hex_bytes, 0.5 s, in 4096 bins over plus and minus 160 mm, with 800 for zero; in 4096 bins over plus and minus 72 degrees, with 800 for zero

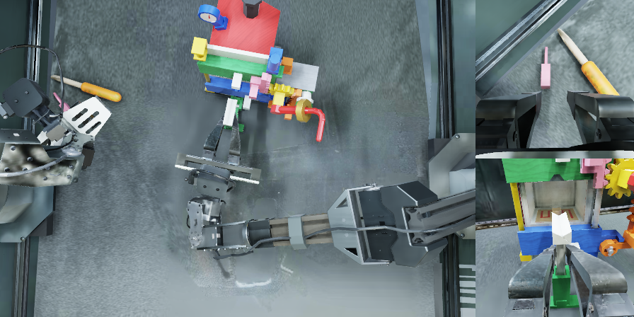R -22 624 121, 20 0 98, 98 0 -20, 9. L -331 671 135, -38 78 50, 77 -3 63, 26. Camera 719, -1 100 8, 100 1 0

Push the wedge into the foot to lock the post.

7987FD7FB800800800FFF7FF7FF8008008008008E3
